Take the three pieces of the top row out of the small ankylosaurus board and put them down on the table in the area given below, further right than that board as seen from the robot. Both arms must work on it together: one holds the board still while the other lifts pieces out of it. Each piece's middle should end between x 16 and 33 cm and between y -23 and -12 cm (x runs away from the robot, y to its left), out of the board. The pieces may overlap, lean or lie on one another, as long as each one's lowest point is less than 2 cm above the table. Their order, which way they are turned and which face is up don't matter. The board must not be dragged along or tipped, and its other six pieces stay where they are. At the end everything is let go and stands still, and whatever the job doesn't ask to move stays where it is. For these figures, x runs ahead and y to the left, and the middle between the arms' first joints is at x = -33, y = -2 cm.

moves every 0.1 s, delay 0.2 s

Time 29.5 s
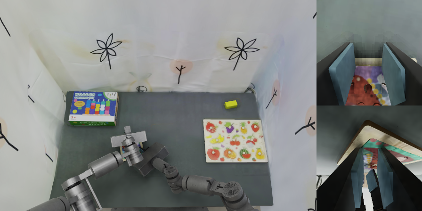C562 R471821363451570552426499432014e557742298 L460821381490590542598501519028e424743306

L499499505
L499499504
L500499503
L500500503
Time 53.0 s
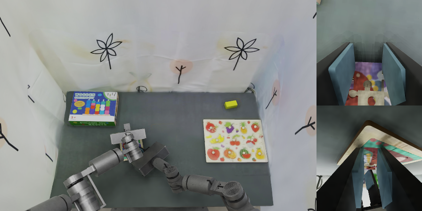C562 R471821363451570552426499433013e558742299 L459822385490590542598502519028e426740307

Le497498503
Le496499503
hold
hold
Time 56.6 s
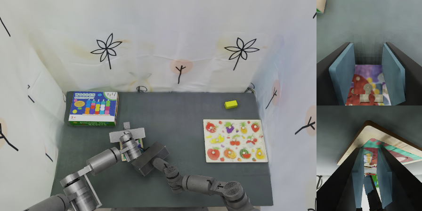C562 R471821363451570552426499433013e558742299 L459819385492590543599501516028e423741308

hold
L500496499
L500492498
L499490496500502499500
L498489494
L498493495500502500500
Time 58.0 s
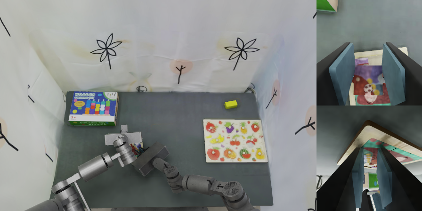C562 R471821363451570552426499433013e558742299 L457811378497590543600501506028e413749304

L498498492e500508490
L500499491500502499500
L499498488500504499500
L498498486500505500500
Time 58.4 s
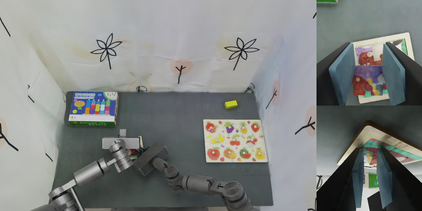C562 R471821363451570552426499433013e558742299 L456810373499590543600501500028e410753299

L498498486500505500500
L499500492500503500500e500507489
L499501492500503500500e502508488
L499500487499504499500
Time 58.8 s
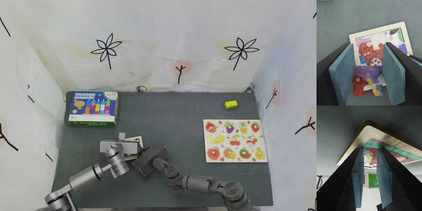C562 R471821363451570552426499433013e558742299 L456809368502590544600500493028e406756296

L498500486499505500500
L498500486500505500500
L499501486500505500500e497509484
L499502486500505500500e500509483
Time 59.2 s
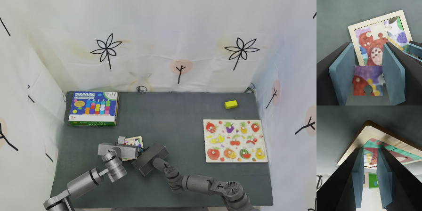C562 R471821363451570552426499433013e558742299 L455809363505590543599500487028e405759292

L500501485500505499500
L499501486500505500500
L499503486500505500500
L500504486500505500500e500508483
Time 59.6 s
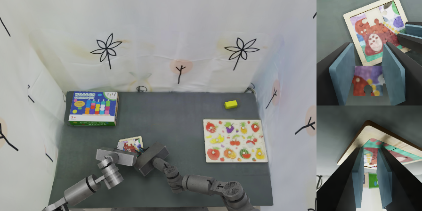C562 R471821363451570552426499433013e558742299 L455809358509590542598500480028e403762287

L499504486500505500500e503508481
L500503486499504499500
L501504487500504500500
L501505487500505500500
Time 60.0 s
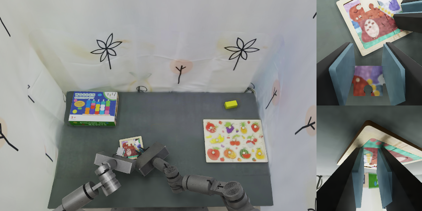C562 R471821363451570552426499433013e558742299 L455811351511590542596500473028e402765281

L501506487500505500500e501506483
L500504491500504500500e506505483
L502505491499503499500
L503507491500503500500
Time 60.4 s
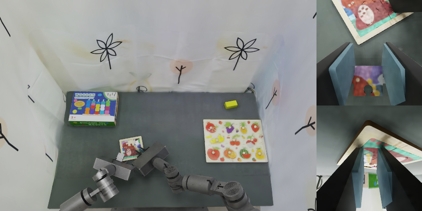C562 R471821363451570552426499433013e558742299 L455813346514590541594501466028e400766276

L503507491500503500500
L502505493
L502505495500502500500e507503489
L503506496e508503488
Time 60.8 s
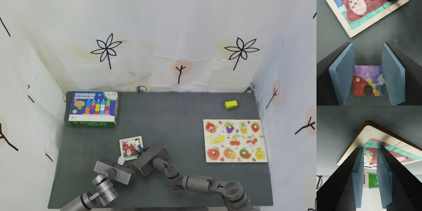C562 R471821363451570552426499433013e558742299 L456815343517590540592500462028e400768271

L503506496500501500500
L502505497
L502505497500501500500
L502503498
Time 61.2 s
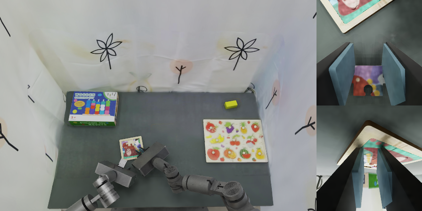C562 R471821363451570552426499433013e558742299 L457818341517590540591500459028e402768268

L502503499
L502503499e506501495
L502503499500501500500e506501494
L502503499
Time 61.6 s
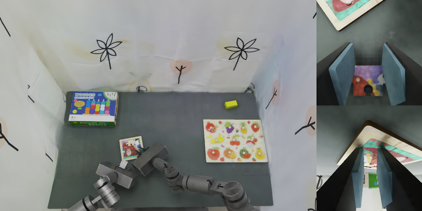C562 R471821363451570552426499433013e558742299 L458819340518590539591500458028e402769267

L502503500
L502503499
L501502499
hold
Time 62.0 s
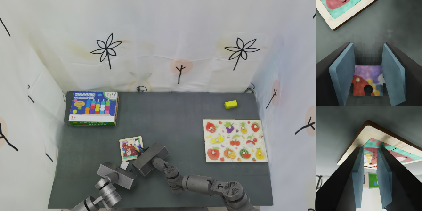C562 R471821363451570552426499433013e558742299 L459821340518590539590500457028e403769266

L500501500
L501502500
L501502500
L501502500
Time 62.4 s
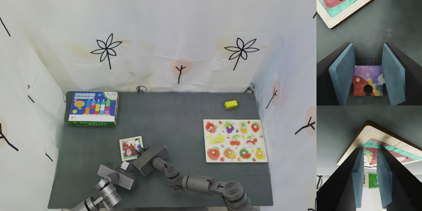C562 R471821363451570552426499433013e558742299 L459821340518590539590501457028e403769266

L501502501
L502502501
hold
L500501500
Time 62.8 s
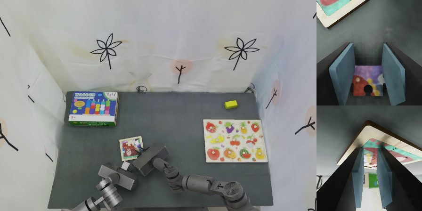C562 R471821363451570552426499433013e558742299 L459822340518590539590501457028e404769266

L500502500
hold
hold
L500501500
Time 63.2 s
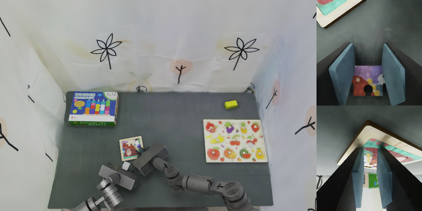C562 R471821363451570552426499433013e558742299 L460823340518590539590500457028e404769266

L500501500499500500514
L500501500499501500512
L500500500500500500505
hold
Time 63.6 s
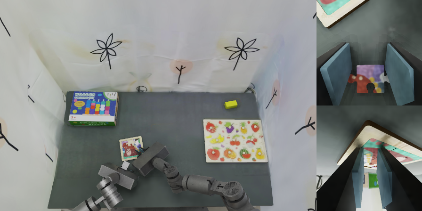C562 R471821363451570552426499433013e558742299 L459823340518590539590501457038e404769266

hold
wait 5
L500497500
L500494500
L496492500
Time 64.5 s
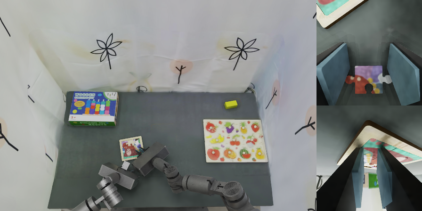C562 R471821363451570552426499433013e558742299 L459823340518590539590500457040e404769266

L491491500
L490491501500499500500
L491491504500497500500
L492491507500496500500
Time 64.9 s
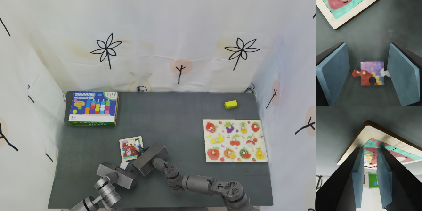C562 R471821363451570552426499433013e558742299 L458820340518590539591500457040e403769266

L492491508500496500500
L496494505
L498495507501497500492
L497494511501494500492
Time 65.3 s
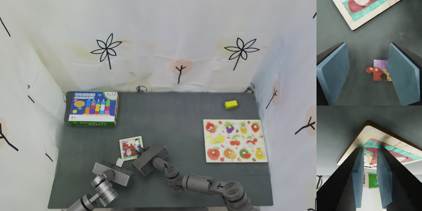C562 R471821363451570552426499433013e558742299 L454817342516591539593500462040e403769267

L497494512500494500500
L498496508500496500500
L499496510500495500489
L500496513500494500489e502496515
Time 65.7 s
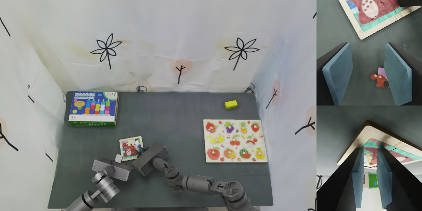C562 R471821363451570552426499433013e558742299 L453814346513590541595500469033e405768270

L500496514500494500495e500495517
L499496514500494500500
L500497509500496500500
L501499509500496500489
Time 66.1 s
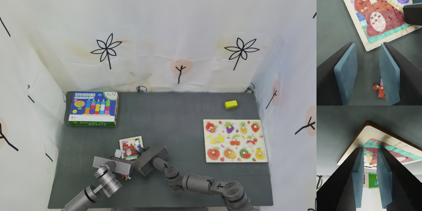C562 R471821363451570552426499433013e558742299 L452813351509590542597500477023e406766274

L502499512500495500489e501495514
L502498514500494500495e500493518
L501498515501493500500
L501499510501496501500
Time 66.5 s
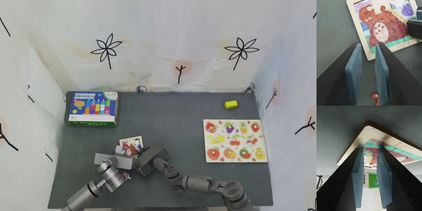C562 R471821363451570552426499433013e558742299 L453812355506591541599500485013e409765279

L502499509500496500494
L503500512500494500494e502493516
L503500514500494500500e501491519
L502500514500495501500
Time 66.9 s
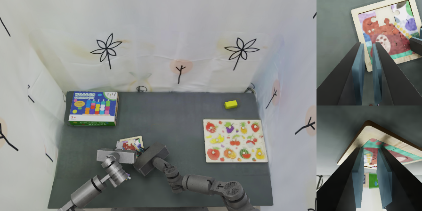C562 R472821363451570552426499433013e558742299 L453812359503591542600501491008e410763282

L503500514500494500496
L504501514500494500500
L503501513500495500500e503490516
L503500509500496500500e498492515
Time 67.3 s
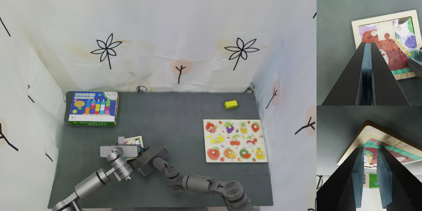C562 R472821363451570552426499433013e558742299 L455813365499591542600501501000e413759289

L502501510501496501500
L503503511501496500500
L504503510500496500500
L503502507500497500500
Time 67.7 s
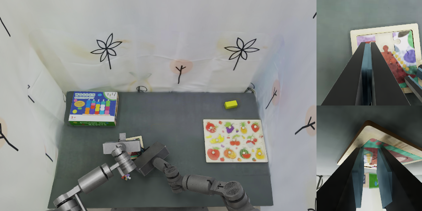C562 R472821363451570552426499433013e558742299 L456814370496591542600501508000e415755295

L503501507500497500500e500492511
L502503507500497500500e500491513
L502502508501498501500
L502502506500498500500
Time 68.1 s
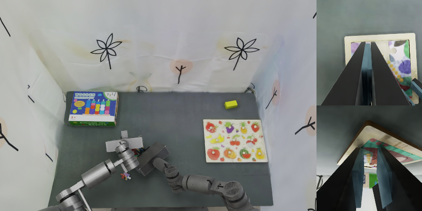C562 R472821363451570552426499433013e558742299 L458815373494591542599500514000e417752298

L503501504
L502502503500498500500
L502503503
L502503503
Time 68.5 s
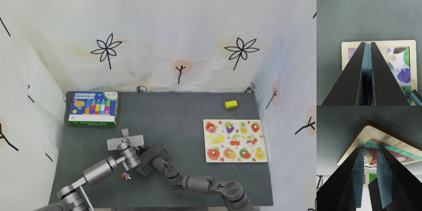C562 R472821363451570552426499433013e558742299 L458816375492591542599501516000e419750300

L501503503500499500500
L501502503e501494507
L501502503500499500500e500494507
L500501503
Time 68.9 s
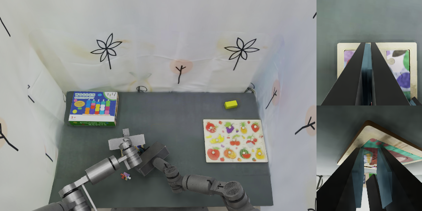C562 R472821363451570552426499433013e558742299 L459818377492591541598501518000e420749301

L501501501
L501502501500499500500
L501502501
L501502501
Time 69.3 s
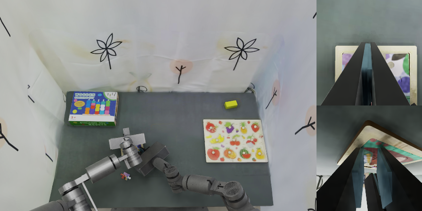C562 R472821363451570552426499433013e558742299 L459818377491591541598501519000e420747303

L501502501
L501502501
L501502501
L501502501
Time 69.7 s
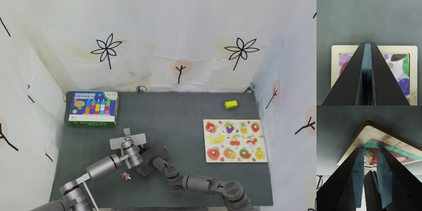C562 R472821363451570552426499433013e558742299 L460820378491591541598501519000e421747303

hold
L501502500
L501502501500499500500
hold
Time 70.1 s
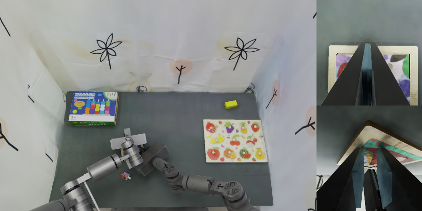C562 R472821363451570552426499433013e558742299 L460820378491591541598501519000e422746303

hold
hold
hold
hold
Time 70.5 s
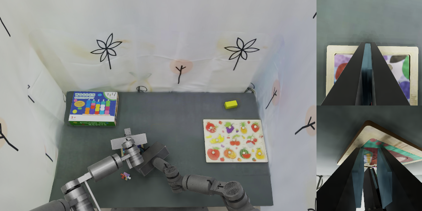C562 R471821363451570552426499433013e558742299 L460821378491591541598501520000e423746304

L502501501
L503501502500502500500
L502500502
L501501501
L500503500
L500503500
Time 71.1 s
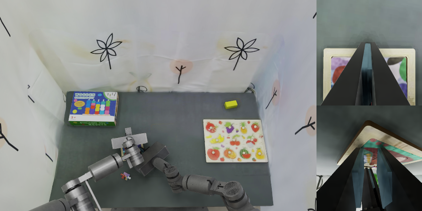C562 R471821363451570552426499433013e558742299 L461821379491591542598501518000e423745304

L500502500
L500502500500500499514
L500502500500500499507
L500502500
